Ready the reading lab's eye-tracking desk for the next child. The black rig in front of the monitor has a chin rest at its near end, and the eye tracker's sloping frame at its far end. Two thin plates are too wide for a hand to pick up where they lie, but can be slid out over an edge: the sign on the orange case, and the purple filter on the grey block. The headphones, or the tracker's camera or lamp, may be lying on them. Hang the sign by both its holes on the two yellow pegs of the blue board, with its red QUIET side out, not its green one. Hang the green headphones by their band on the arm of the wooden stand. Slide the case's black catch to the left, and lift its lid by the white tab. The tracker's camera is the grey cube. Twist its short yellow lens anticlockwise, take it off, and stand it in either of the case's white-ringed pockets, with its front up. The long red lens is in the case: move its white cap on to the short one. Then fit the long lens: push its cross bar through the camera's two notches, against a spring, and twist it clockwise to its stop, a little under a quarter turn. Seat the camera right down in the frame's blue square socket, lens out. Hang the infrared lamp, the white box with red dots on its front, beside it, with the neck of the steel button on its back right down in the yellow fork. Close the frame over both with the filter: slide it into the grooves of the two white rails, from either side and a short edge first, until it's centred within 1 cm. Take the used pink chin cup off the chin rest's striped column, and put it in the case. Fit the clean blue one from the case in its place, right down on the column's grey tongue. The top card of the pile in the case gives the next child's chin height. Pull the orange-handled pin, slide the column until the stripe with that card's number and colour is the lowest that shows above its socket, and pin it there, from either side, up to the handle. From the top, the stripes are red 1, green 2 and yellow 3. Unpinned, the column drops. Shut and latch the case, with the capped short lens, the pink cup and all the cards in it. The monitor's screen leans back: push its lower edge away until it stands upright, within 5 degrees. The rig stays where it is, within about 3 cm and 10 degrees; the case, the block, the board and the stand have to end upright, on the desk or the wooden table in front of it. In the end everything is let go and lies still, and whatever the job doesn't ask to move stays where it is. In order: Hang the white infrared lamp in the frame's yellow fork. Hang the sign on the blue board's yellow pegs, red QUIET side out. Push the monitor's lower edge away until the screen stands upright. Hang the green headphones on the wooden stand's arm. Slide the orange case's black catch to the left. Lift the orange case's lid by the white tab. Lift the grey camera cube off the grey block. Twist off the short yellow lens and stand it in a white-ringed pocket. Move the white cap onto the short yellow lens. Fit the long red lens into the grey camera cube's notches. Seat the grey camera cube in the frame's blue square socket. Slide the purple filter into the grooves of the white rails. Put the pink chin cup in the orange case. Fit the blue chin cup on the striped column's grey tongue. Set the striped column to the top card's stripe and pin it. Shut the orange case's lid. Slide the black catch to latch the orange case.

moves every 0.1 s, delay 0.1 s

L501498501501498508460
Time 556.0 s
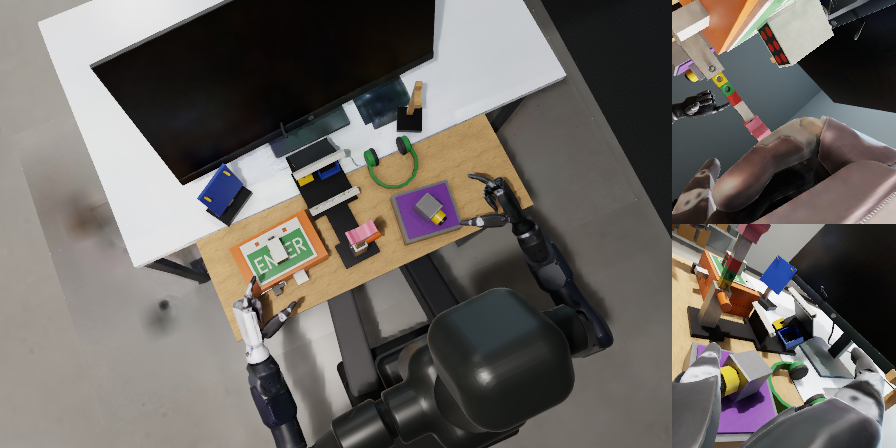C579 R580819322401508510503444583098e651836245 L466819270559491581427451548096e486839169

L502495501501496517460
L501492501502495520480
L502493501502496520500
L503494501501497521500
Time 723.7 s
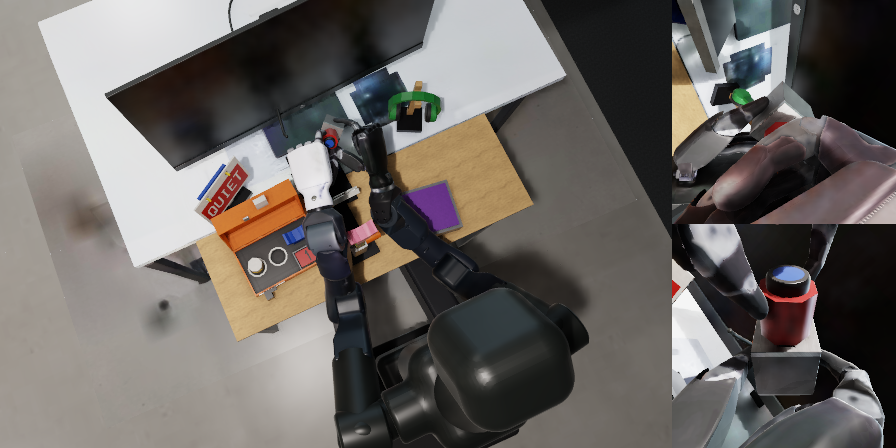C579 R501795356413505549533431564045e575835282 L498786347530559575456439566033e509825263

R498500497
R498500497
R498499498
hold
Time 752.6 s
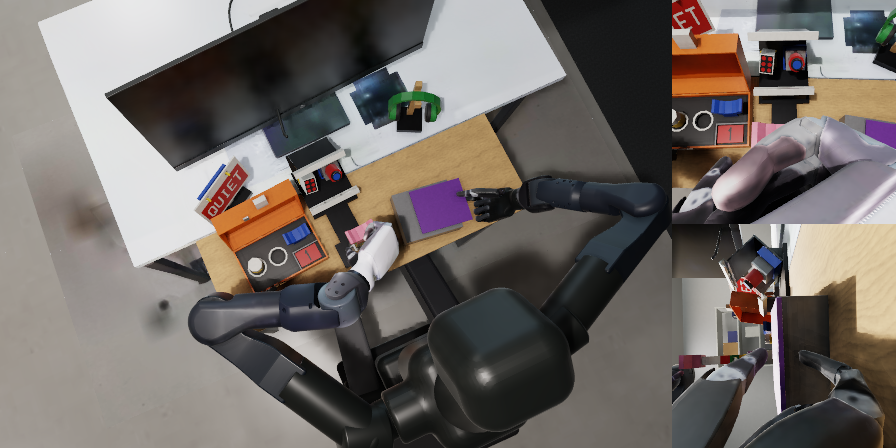C579 R583851334401510507510599500026e660776307 L520790296473581552589500546081e448760253

R498498501
R499499500
hold
R500500499500500500475
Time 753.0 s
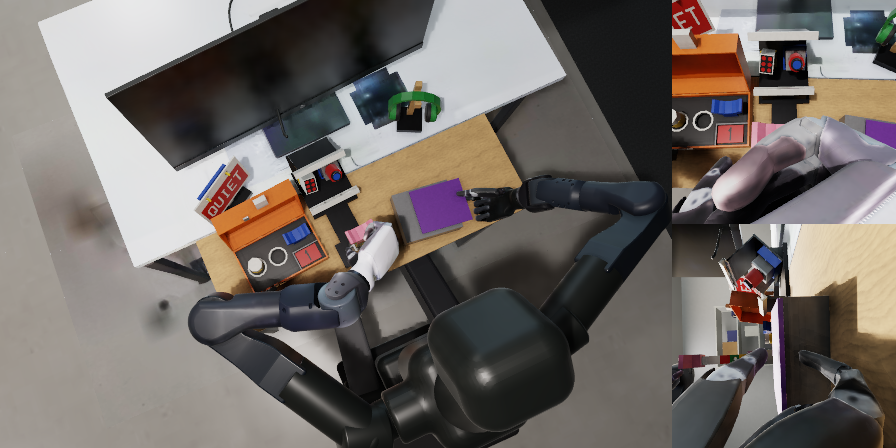C579 R583851334401510507510600501026e659775307 L520790296473581552589500546081e448760253

R500500500500500500475
hold
hold
hold
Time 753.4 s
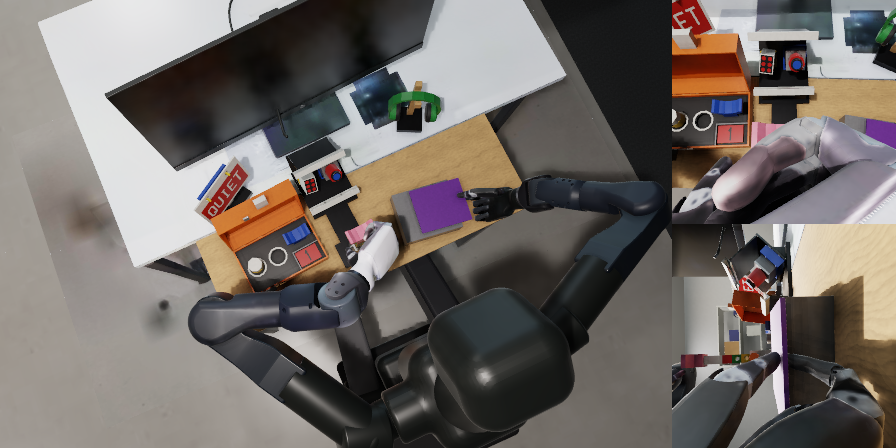C579 R582850334401509507509600501004e659775307 L520790296473581552589500546081e448760253

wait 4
R500495500500500502500
R500491500501500504500
R499477502502500506500
R498465505503500507500
R491464516507499507500
R485470526511497506500e492488508
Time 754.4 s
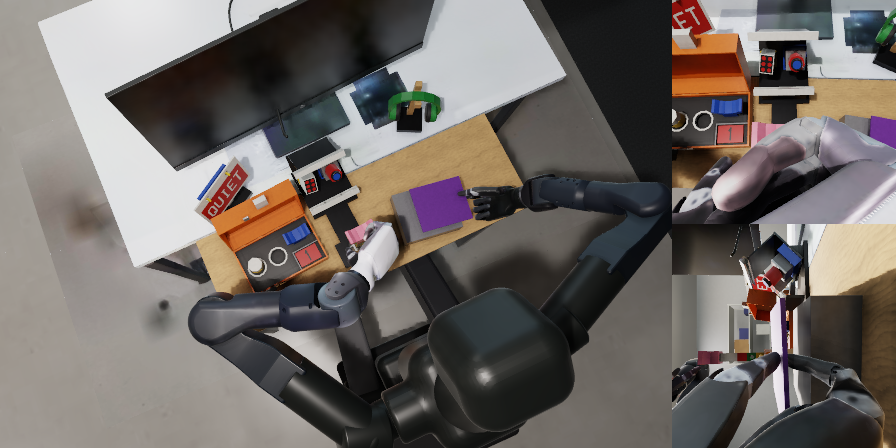C579 R581843335400502506502600503004e660773307 L520790296473581552589500546081e448760253

R483477525511497505500e488492511
R479480527513497505500
R474480526514495506500
R478485521511496505500
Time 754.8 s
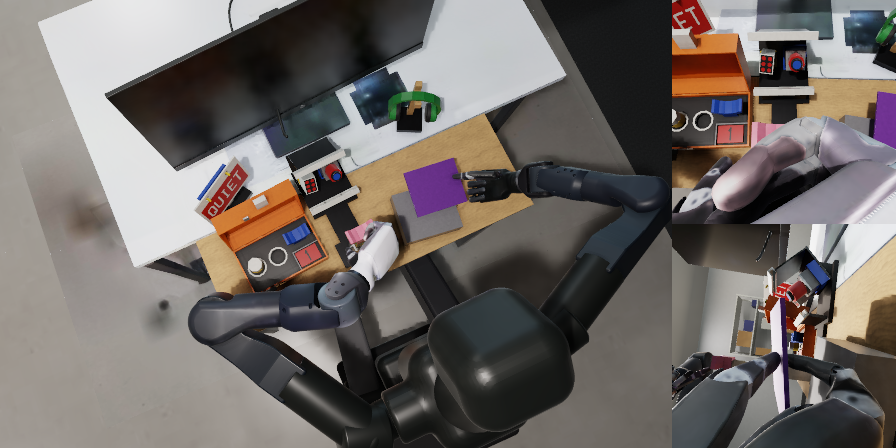C579 R576835344400496502496598517004e657770309 L520790296473581552589500546081e448760253

R475484520513496506500
R471483520516495506500
R479487513510496505500e484500511
R477491513510496506500e481504512
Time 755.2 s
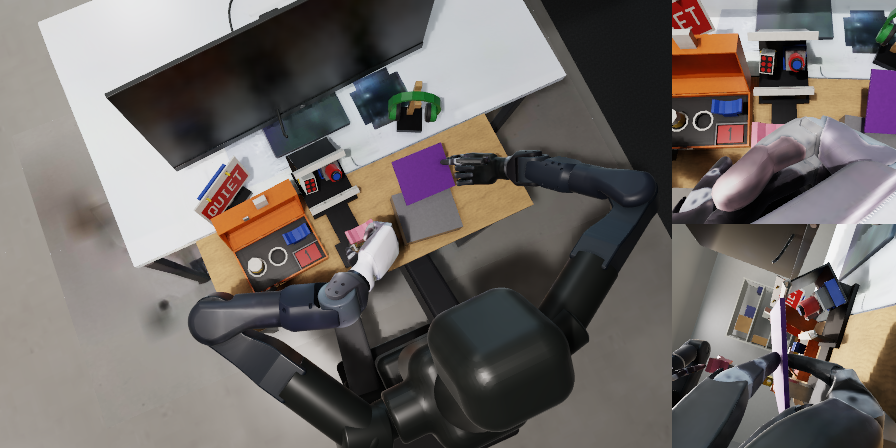C579 R567830351401490495489593534004e652773313 L520790296473581552589500546081e448760253

R473495517515495506500
R466500520516496508500
R464506518515496509500
R474508510509497506500
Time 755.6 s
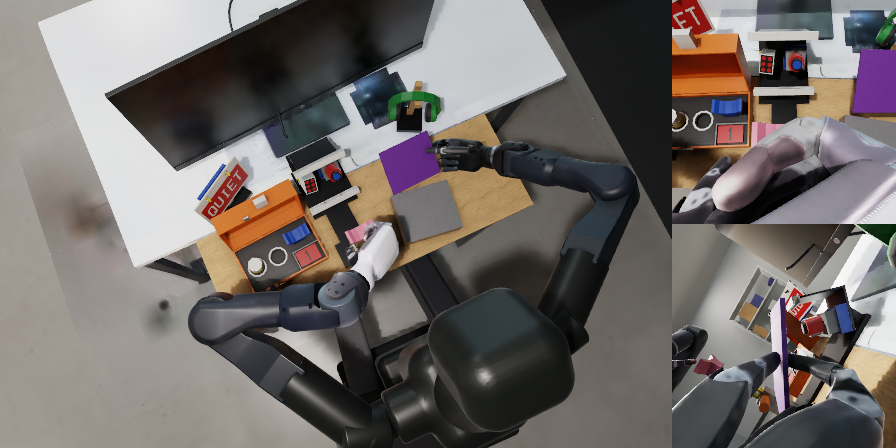C579 R558829359402484488480584551004e644777317 L520790296473581552589500546082e448760253

R478511507507498505500
R480509508508498505500
R480508509507498505500
R482507506505498504500
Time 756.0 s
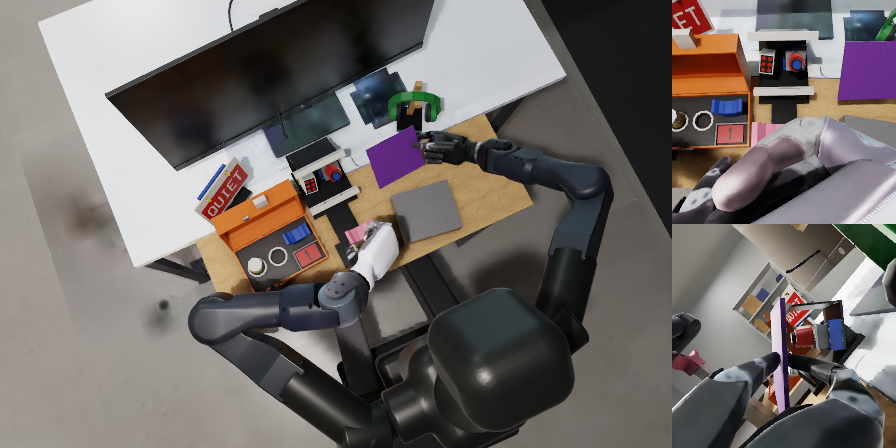C579 R551833363404480483474576559004e636785320 L520790296473581552589500546082e448760253

R487504504504499503500
R488502500503499502500
R489500498502499502500
R490499498
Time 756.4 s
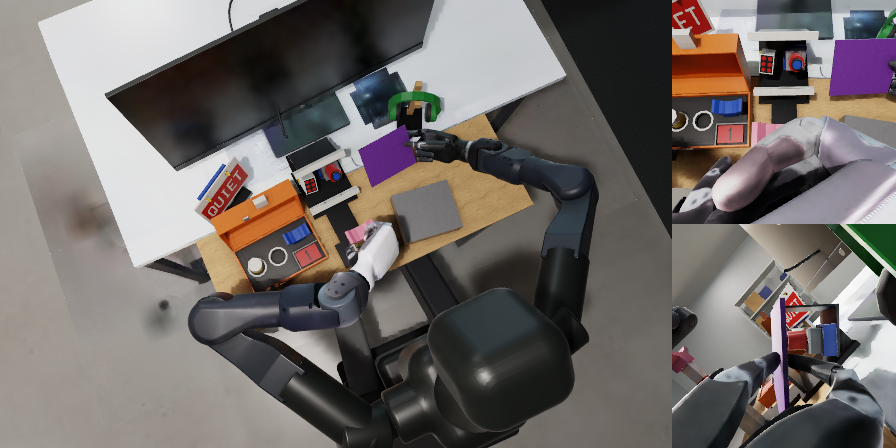C579 R546835364404478481471573562004e631790320 L520790296473581552589500546082e448760253

R491499499502500502500
R491499499
R491499499502499501500
R493499500e498507498
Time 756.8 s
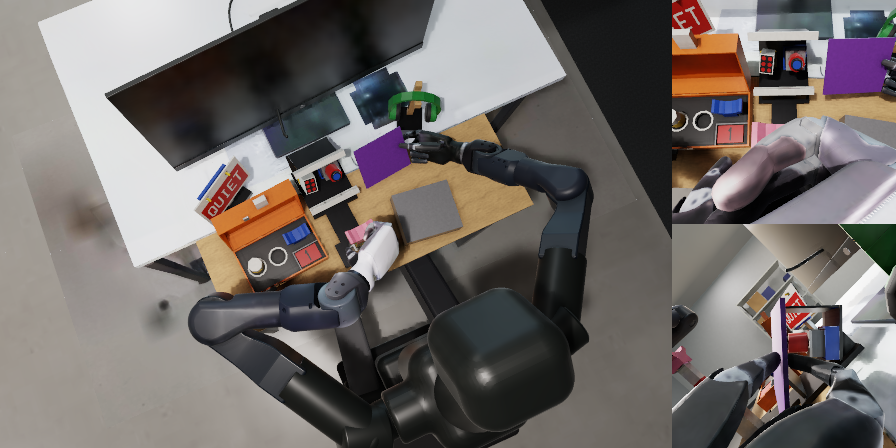C579 R543835363405477480469571563004e629791321 L520790296473581552589500546082e448760253

R496498501e501506498
hold
hold
hold
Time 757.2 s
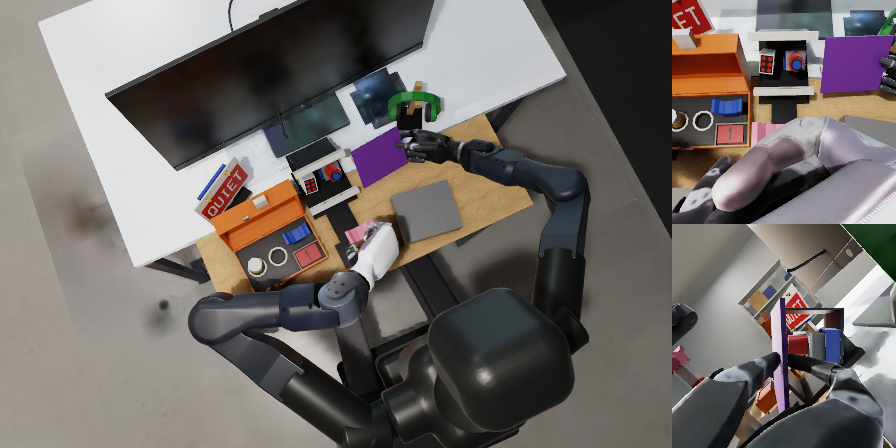C579 R542834364405476479468570564004e628793320 L520790296473581552589500546082e448760253

hold
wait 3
R498500499500502498500
R497499498500505495500
R496497497499505495500
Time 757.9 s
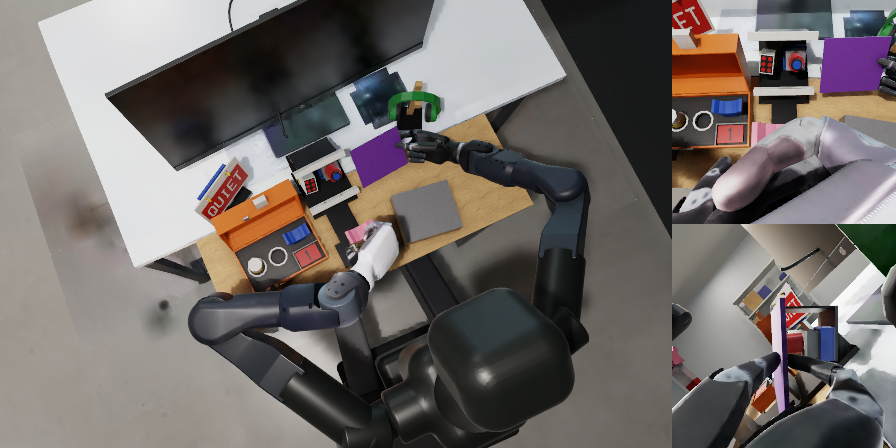C579 R541836363404479482472572564004e628793320 L520790296473581552589500546082e448760253

R498494499500505495500
R501494502501504497500
R502494502
R502496502
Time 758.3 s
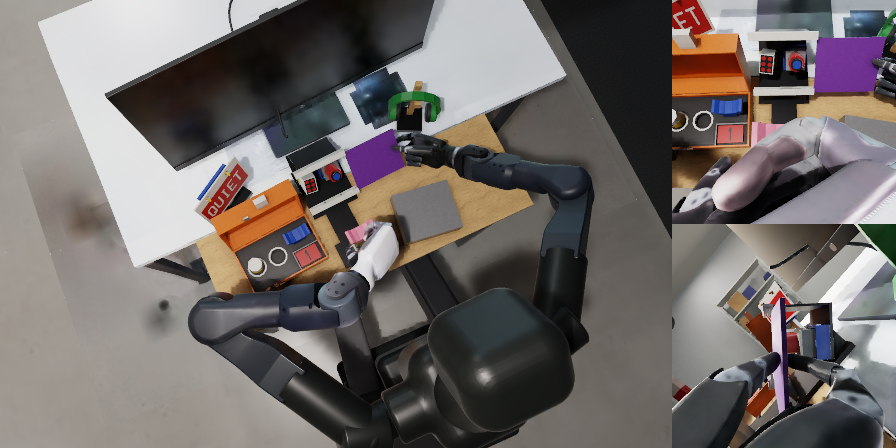C579 R539835362402485487480573565004e629790321 L520790296473581552589500546082e448760253

R502497502
R503497502
R502497502
R502498502
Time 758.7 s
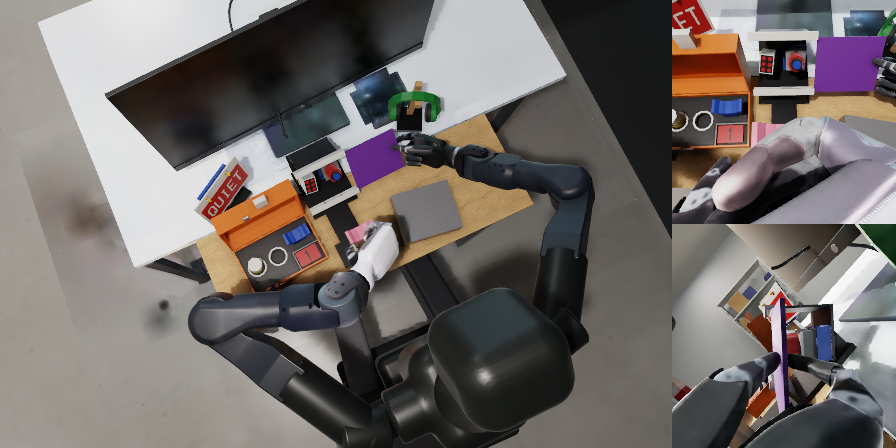C579 R539835362402485487480573565004e629790321 L520790296473581552589500546082e448760253

hold
hold
hold
hold
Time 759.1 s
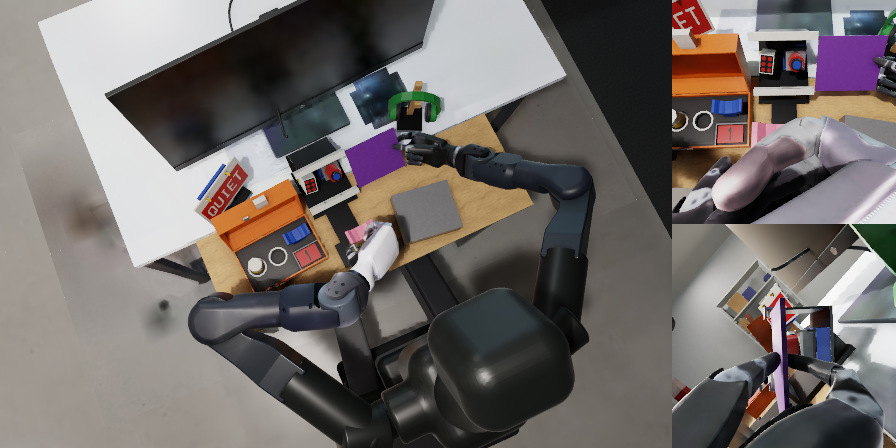C579 R539835363402485487480573565004e630790321 L520790296473581552589500546082e448760253

hold
R498500499
R496500498
R495500497
R494500497500499501500
R495500497
R497500498
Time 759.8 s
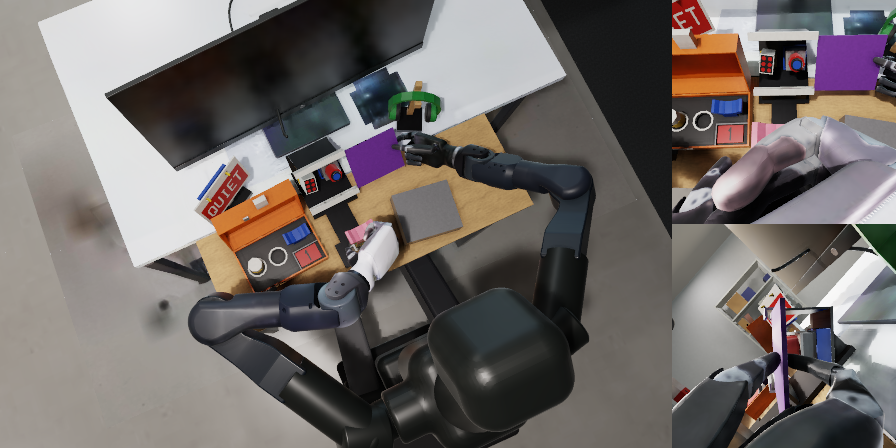C579 R539834363402485488480573566004e630790321 L520790296473581552589500546082e448760253

R497501498
R497501498
R497501497
R497501497
R498501498
R498501499
R498500498
R499500498
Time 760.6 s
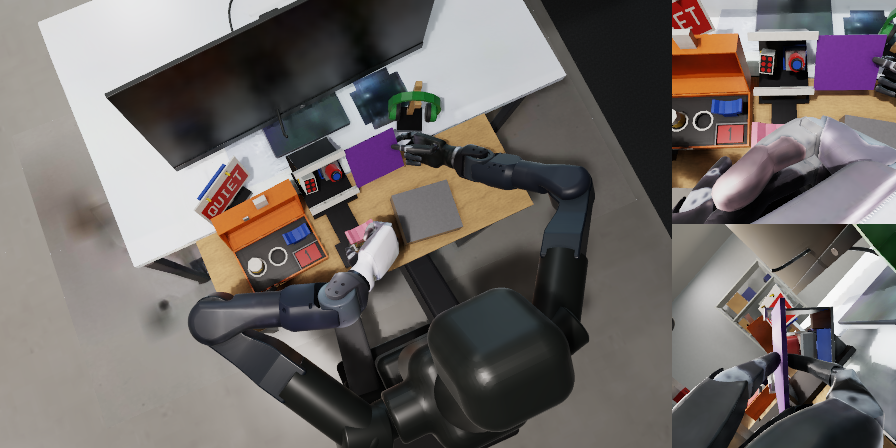C579 R539834363402484487480573566004e629790321 L520790296473581552589500546082e448760253

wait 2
R500499498
R500499498
R500498497
R500497497
R499497497
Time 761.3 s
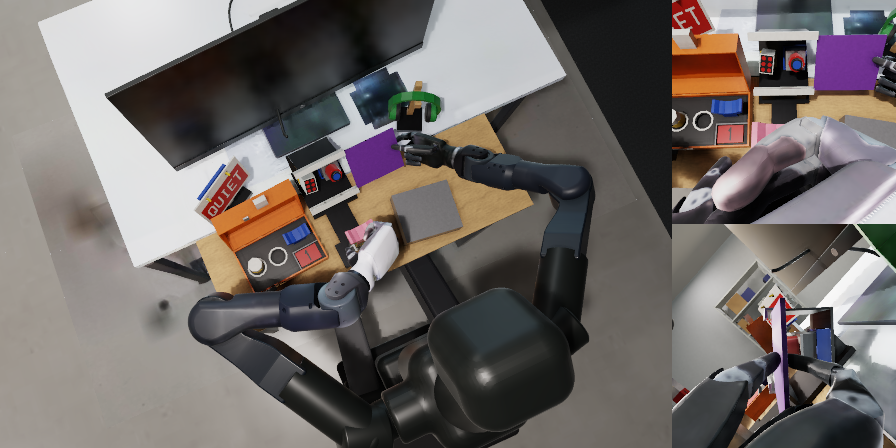C579 R539834362402484488480573566004e629790321 L520790296473581552589500546082e448760253

R498497497
R498496497
R498496497e503503498
R498497497e503503498
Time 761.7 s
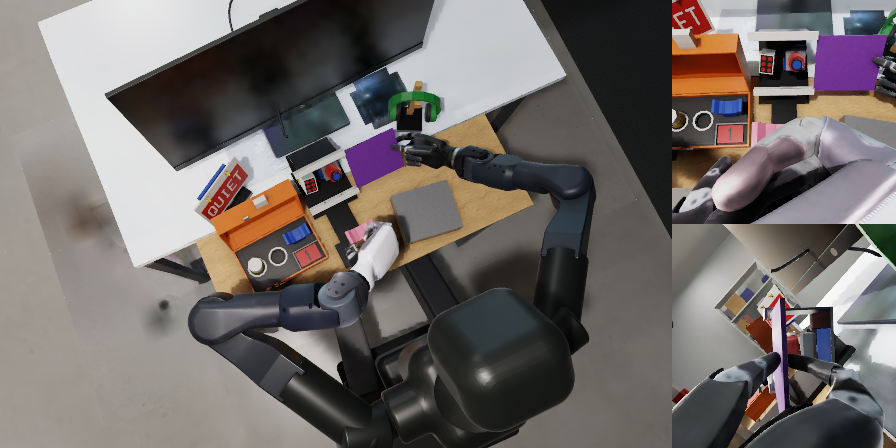C579 R539834362402485488481573566004e630790321 L520790296473581552589500546082e448760253

R498497497
R498497498
hold
hold
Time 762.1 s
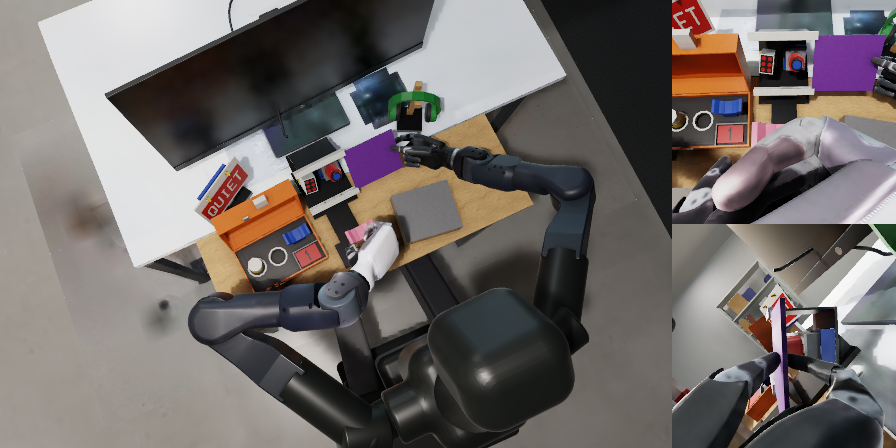C579 R538833361402484487480573566004e630790320 L520790296473581552589500546082e448760253

hold
R497499499
R493499497
R488499494
